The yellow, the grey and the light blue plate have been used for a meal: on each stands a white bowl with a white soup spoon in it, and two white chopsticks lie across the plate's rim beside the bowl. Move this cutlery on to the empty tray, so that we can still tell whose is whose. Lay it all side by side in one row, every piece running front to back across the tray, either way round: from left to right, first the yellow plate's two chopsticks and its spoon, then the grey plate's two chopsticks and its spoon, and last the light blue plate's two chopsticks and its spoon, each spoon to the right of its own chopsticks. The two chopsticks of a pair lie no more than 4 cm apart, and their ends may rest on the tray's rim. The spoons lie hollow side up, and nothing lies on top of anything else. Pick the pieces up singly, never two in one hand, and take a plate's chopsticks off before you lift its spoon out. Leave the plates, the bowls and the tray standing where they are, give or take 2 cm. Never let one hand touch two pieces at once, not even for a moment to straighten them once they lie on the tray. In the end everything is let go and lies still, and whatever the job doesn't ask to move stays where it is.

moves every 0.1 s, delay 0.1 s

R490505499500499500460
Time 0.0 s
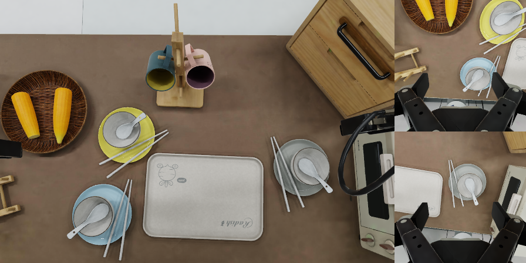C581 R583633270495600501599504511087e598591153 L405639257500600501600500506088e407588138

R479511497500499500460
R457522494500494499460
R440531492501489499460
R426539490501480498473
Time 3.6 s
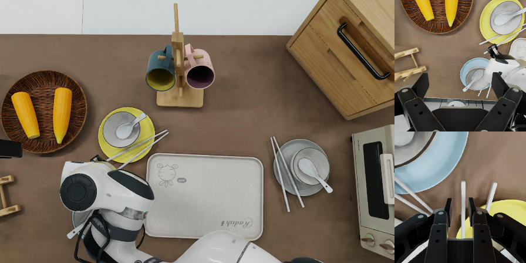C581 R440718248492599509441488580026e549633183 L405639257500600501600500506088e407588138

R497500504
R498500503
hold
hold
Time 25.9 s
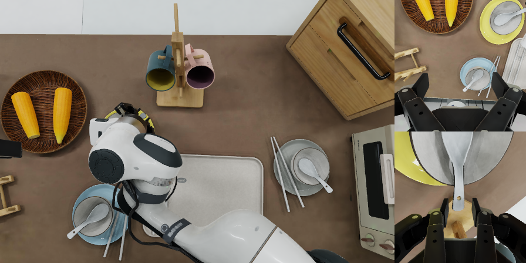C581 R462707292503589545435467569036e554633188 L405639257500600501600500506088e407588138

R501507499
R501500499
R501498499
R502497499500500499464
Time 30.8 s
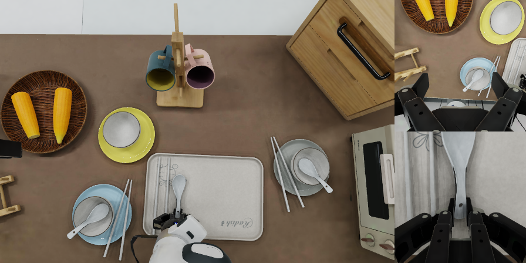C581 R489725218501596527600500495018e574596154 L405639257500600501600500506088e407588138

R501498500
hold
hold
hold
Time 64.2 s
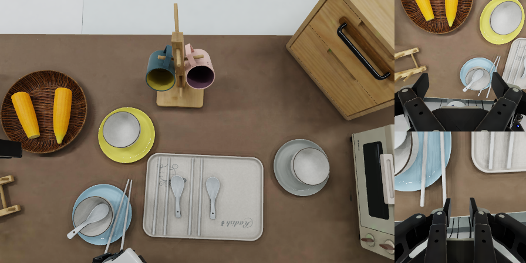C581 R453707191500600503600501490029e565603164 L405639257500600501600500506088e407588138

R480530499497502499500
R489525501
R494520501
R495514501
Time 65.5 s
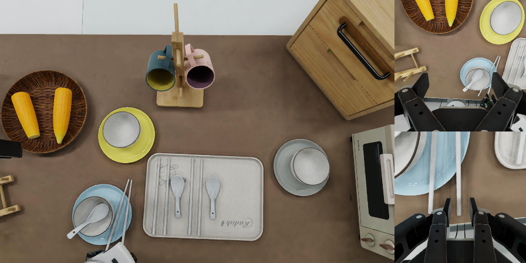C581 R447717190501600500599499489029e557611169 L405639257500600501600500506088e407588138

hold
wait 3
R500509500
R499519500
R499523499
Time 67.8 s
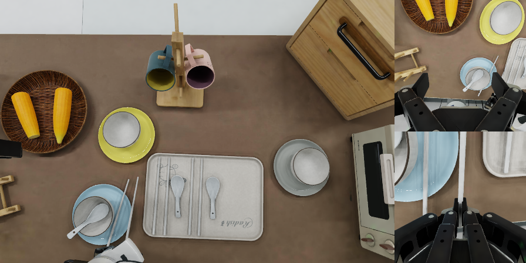C581 R454715194499600501599501488006e563606166 L405639257500600501600500506088e407588138

R611490510500496499494
R612493509500496500494
R611493508501495500494
R609494509502495500494
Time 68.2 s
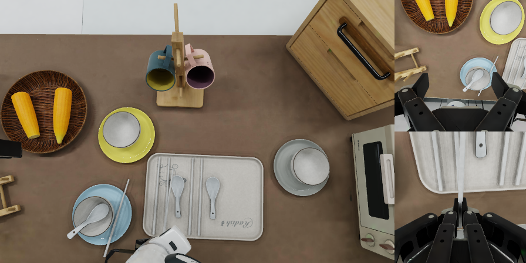C581 R483712200500600498600499490006e579594153 L405639257500600501600500506088e407588138

R608494510503495500494
R598500509503496501494
R589506507502496501494
R567516503502497501494
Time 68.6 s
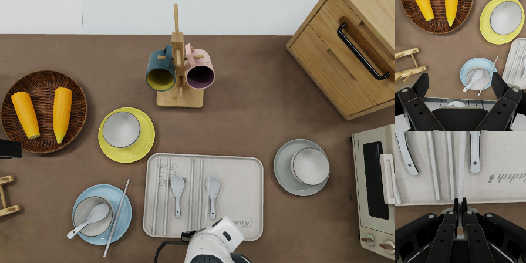C581 R513711205501600499600499493006e588589134 L405639257500600501600500506088e407588138

R547524500501497501494
R525526497500497502494
R511526496499497502494
R504522497499497502494
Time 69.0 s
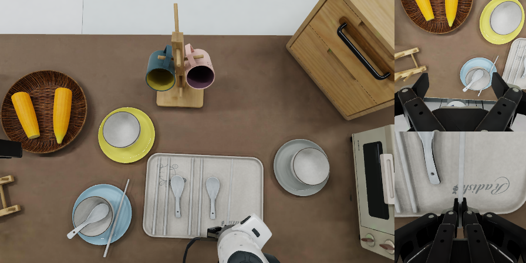C581 R527718206502600501600499493006e591588128 L405639257500600501600500506088e407588138

R500520498498497501494
R499519499498497501494
R498518500498497501494
R499514500499497500494
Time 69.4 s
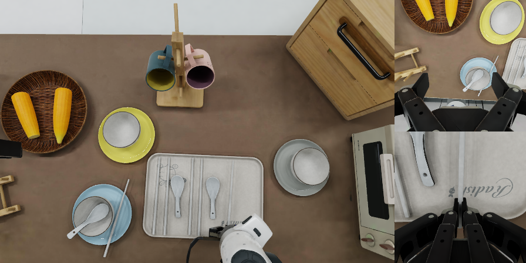C581 R528722206500600501600500493006e590588130 L405639257500600501600500506088e407588138

R499510500499497500494
R499506500499497500494
R500504501499497499494
R500504501500497499494
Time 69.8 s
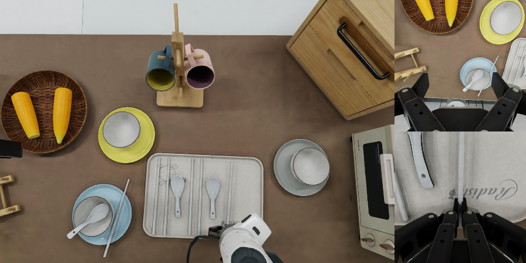C581 R528724206500600500600500493006e590588132 L405639257500600501600500506088e407588138

R500504501500497499494
R499503500
R499502500
hold
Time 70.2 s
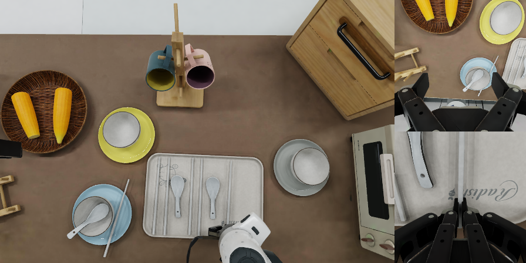C581 R528725206500600501600500495006e589588132 L405639257500600501600500506088e407588138

hold
hold
hold
hold
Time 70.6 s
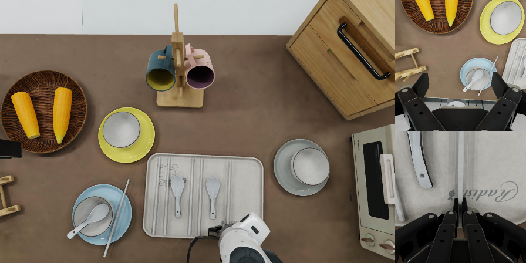C581 R528726206501600500600500496006e589589133 L405639257500600501600500506088e407588138

R499499501499500500514
R499499501499500500508
R500500500499500500508
hold
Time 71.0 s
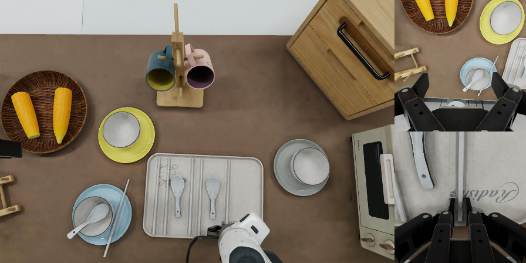C581 R527725206500600501600500496016e589589133 L405639257500600501600500506088e407588138

hold
hold
hold
hold
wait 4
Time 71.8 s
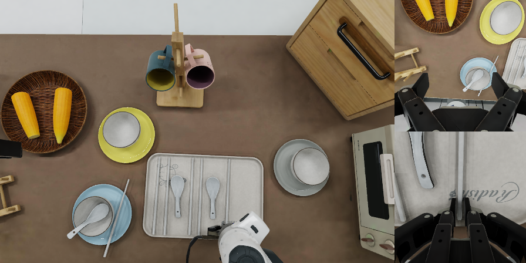C581 R528726206500600500600500496014e589589133 L405639257500600501600500506088e407588138

hold
R499490500
R498481499
R483474497
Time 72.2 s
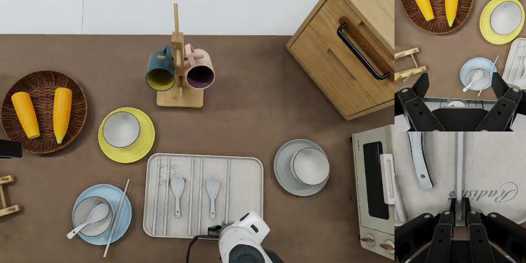C581 R528725206501600499600499496014e589589133 L405639257500600501600500506088e407588138

R467470492
R443472486501503501500
R424476480501506501500
R412482477500509501512
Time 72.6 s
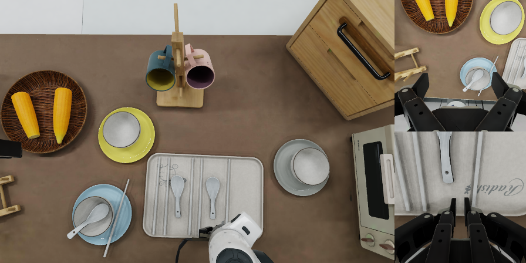C581 R518717206501600500600499497014e588589133 L405639257500600501600500506088e407588138

R407489478499509500512
R405493481498510500511
R403496483498510501500
R402497483497511501500
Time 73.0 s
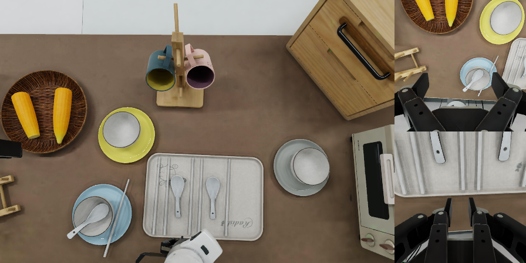C581 R497711200501600502600500491026e585590139 L405639257500600501600500506088e407588138

R401498482497511501500
R400498481497511500500
R399498481497511500500
R402502482497510500500
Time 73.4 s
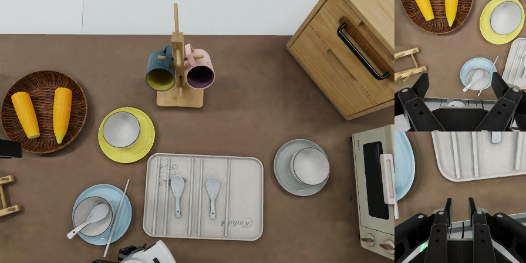C581 R466707194500600502598501483026e573598158 L405639257500600501600500506088e407588138

R406507483498510500500
R422517486498508499500
R437525488499506499500
R457527492499505500500
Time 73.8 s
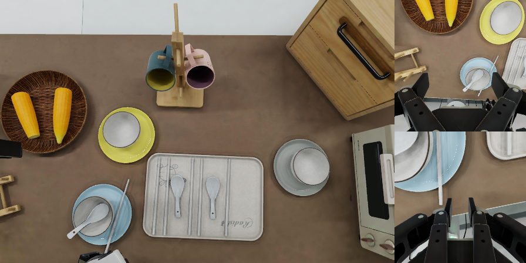C581 R443708190500600500597500476026e557610167 L405639257500600501600500506088e407588138

R472525494500504500500
R484519495500503500500
R489514495
R491507494
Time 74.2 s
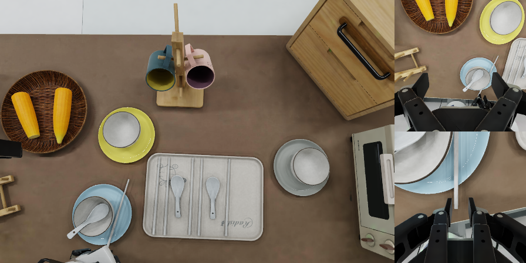C581 R437716190501600498597499475026e550618170 L405639257500600501600500506088e407588138

R491503493502502501500
R491501492502502501500
R491501491502502501500
R492501491502502501500
R492501492502502501500
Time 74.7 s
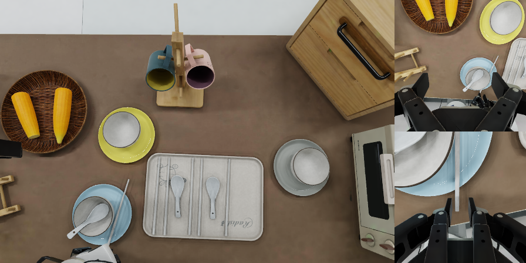C581 R436717190501600498597499474026e549619170 L405639257500600501600500506088e407588138

R493501493
R494501496
R496501499
R498501501
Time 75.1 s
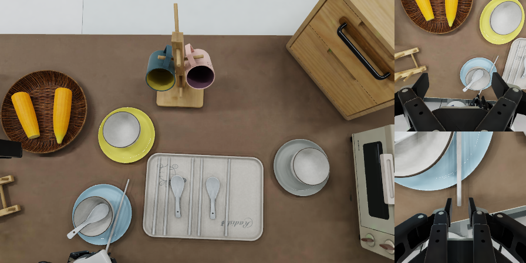C581 R435717188501600500596499473026e548619169 L405639257500600501600500506088e407588138

hold
hold
hold
hold
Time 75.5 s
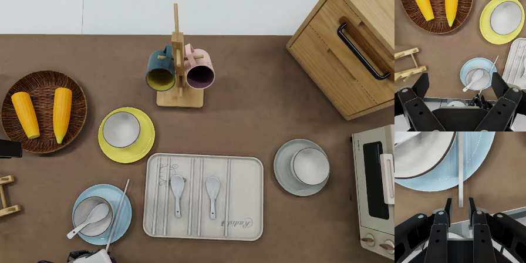C581 R434717189500600500596500472026e548619169 L405639257500600501600500506088e407588138

hold
R500510499
R499520500
R500523500
R501523499
R501515499
R502508498
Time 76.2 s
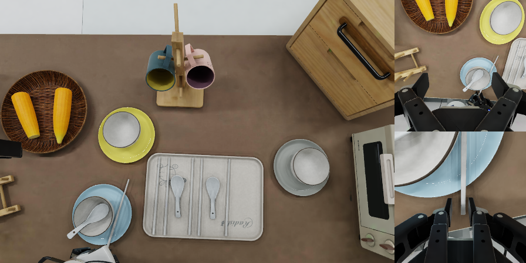C581 R433723189500600499596500473026e547622170 L405639257500600501600500506088e407588138

R502501498
R502498499
R503497499501500499474
R503496499501500499474
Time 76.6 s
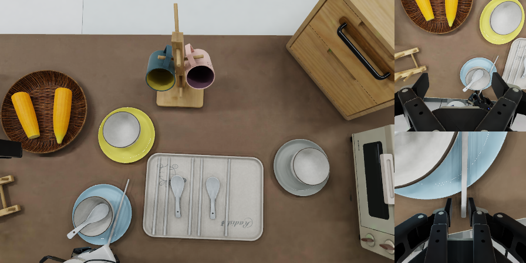C581 R433725189500600499596500473025e546623171 L405639257500600501600500506088e407588138

R503496499501500499475
R503496499501500499492
R510486497501500499494
R516476496501500499494
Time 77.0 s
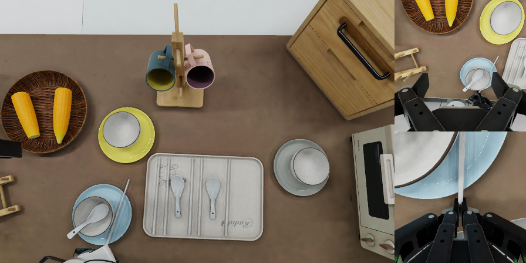C581 R433725189500600499596500473006e546623171 L405639257500600501600500506088e407588138

R525467495501500499494
R534463493
R555469495499499498494
R572477498499498498494
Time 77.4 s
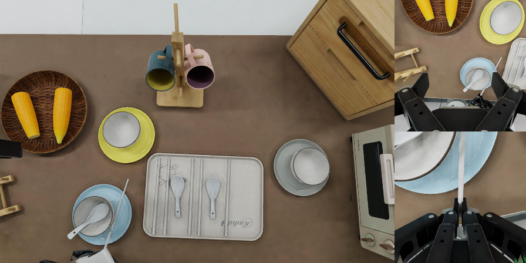C581 R434719189498600501596502473006e549619169 L405639257500600501600500506088e407588138

R591485502498495498494
R603491505499493499494
R611494506499492499494
R615495506500491499494
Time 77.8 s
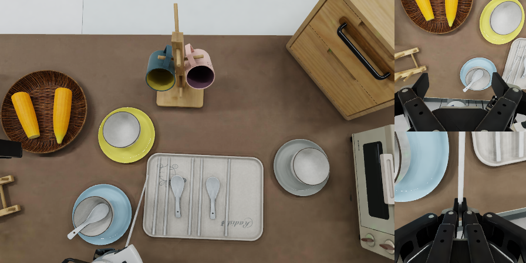C581 R455713192500600499597500476006e564605164 L405639257500600501600500506088e407588138

R616495505501491499494
R615494505502491500494
R614494505503492500494
R613494506504492500494
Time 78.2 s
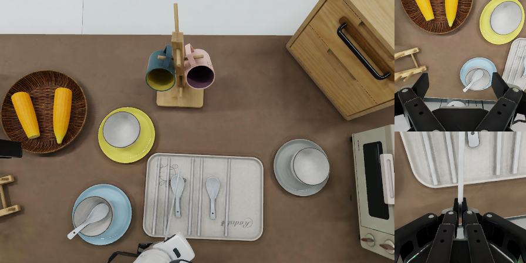C581 R484712196500600496599499484006e580593150 L405639257500600501600500506088e407588138

R611495508504492500494
R609496508504492501494
R598503507503493501494
R587510505503494502494
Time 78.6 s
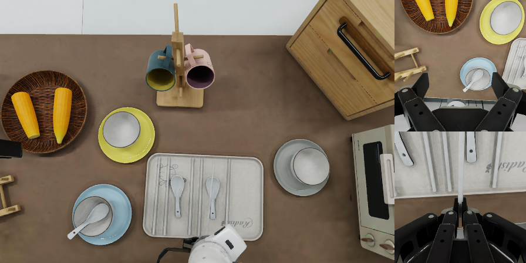C581 R514711201501600498600498491006e590589130 L405639257500600501600500506088e407588138

R564520501502496502494
R545527498501497501494
R526528496
R515527496
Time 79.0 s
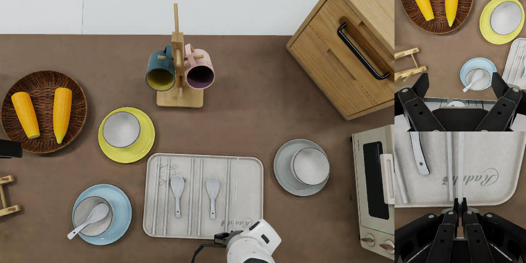C581 R532715203501600500600499494006e594589121 L405639257500600501600500506088e407588138

R508524497
R506522498
R505520498
R505519499
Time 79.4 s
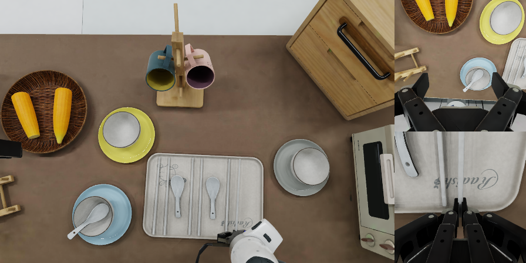C581 R534721202501600500600500494006e594588123 L405639257500600501600500506088e407588138

R505514499
R505510499
R506507499
R506505499
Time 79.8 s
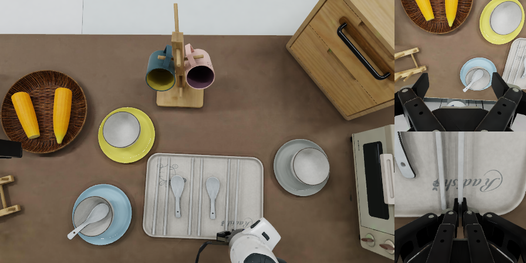C581 R533724202500600499600500494006e592588126 L405639257500600501600500506088e407588138

R506505500
R506504500
R504503500
R502501500
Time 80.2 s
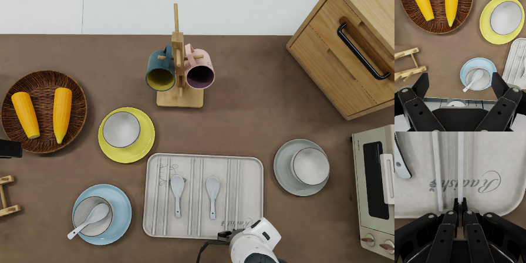C581 R534725202500600500600500495006e592588126 L405639257500600501600500506088e407588138

hold
hold
hold
R500499500500500501514
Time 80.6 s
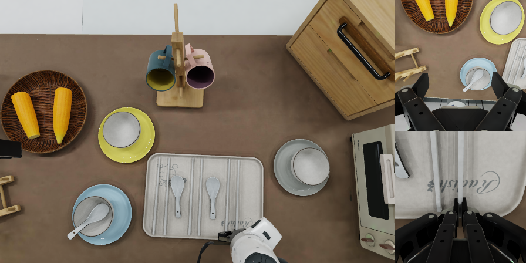C581 R535726202501600500600499495006e592588126 L405639257500600501600500506088e407588138

R500499500500500501508
R500499500500500500508
hold
hold
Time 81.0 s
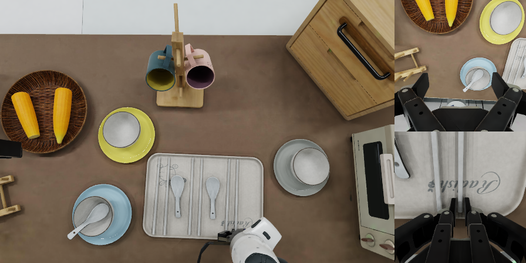C581 R535725202500600500600500496014e592588126 L405639257500600501600500506088e407588138

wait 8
R500490499
R499481499
R483473499
R466467499499501501500
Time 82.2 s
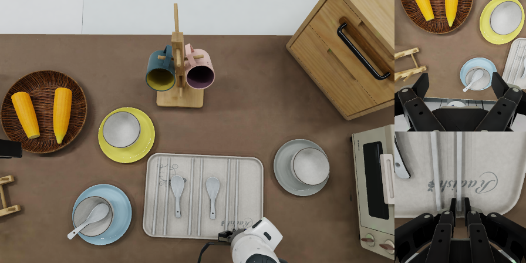C581 R535723202501600500600499496014e592588125 L405639257500600501600500506088e407588138

R440467498496506501522
R421470497493511501522
R408476497490516502521
R401483499487519502507
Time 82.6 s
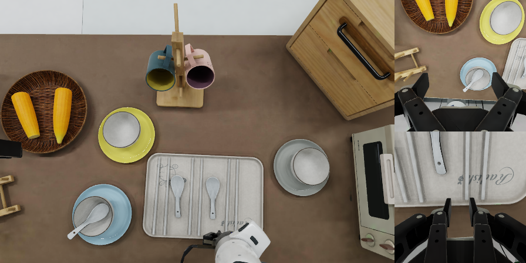C581 R521712203500600501600500491032e591589125 L405639257500600501600500506088e407588138

R400488501485520502500
R400490504484521502500
R399491506484521503500
R399491506484522503500
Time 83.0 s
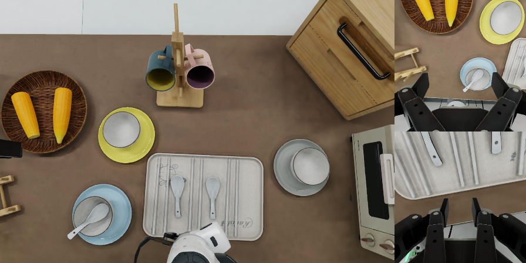C581 R494705202495599491596503472036e585590141 L405639257500600501600500506088e407588138

R399490505485522503500
R399490505485522503500
R399490505486521503500
R400491506487521503500
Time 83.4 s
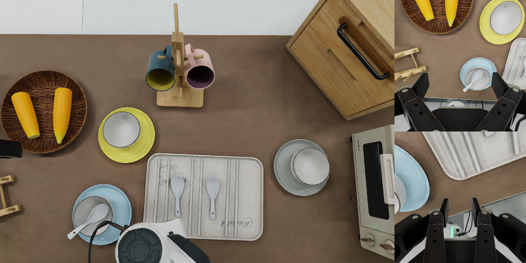C581 R466699202485597481588504453036e576597160 L405639257500600501600500506088e407588138

R401492508487522503500
R401494508488522503500
R405500508489520503500
R408507508490517502500
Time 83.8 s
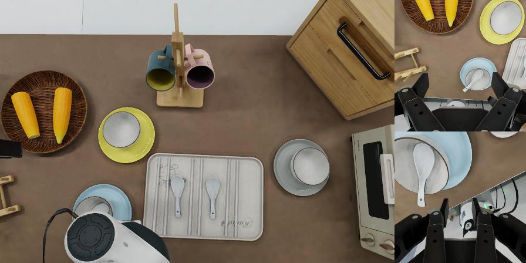C581 R438692203474593475577504436036e563609171 L405639257500600501600500506088e407588138

R425520508493513501500
R440530508495509499500
R461536508496506498500
R476535507497505497500
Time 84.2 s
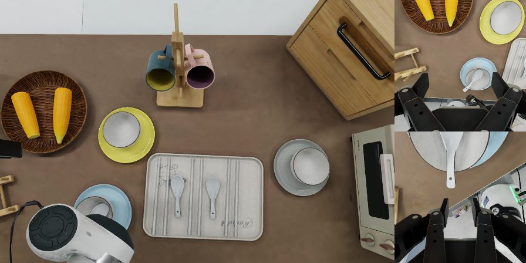C581 R418694203468590472570503428036e550622175 L405639257500600501600500506088e407588138

R487530506498504497500
R493526505499504497500
R496520503500503497500
R496516502500503497500
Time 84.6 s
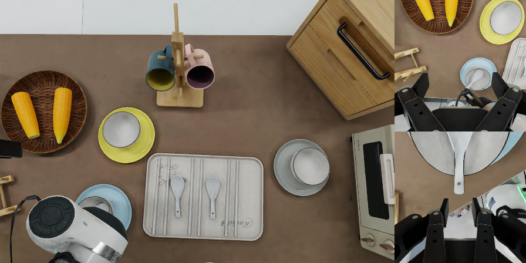C581 R414699204467590471569501427036e546629176 L405639257500600501600500506088e407588138

R496514502500503497500
R496513502500503497500
R496514502500503497500
R497515501500503497500
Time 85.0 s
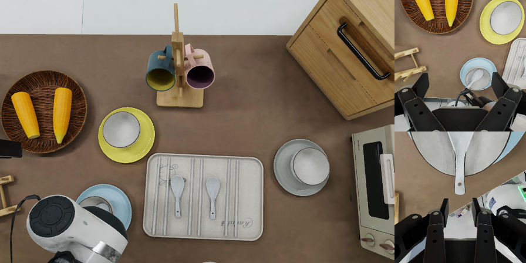C581 R414699204467590471569501427036e546629176 L405639257500600501600500506088e407588138

R497513501500502497500
R498509500
R499503501
hold
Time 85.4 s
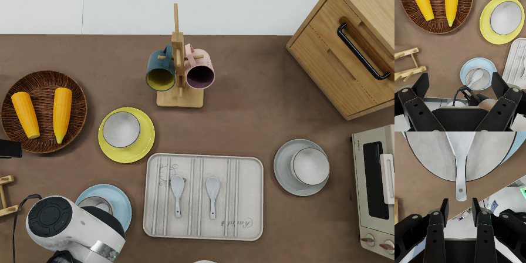C581 R413704204469591471567500426036e544632176 L405639257500600501600500506088e407588138

R501498501
R502498500
hold
hold
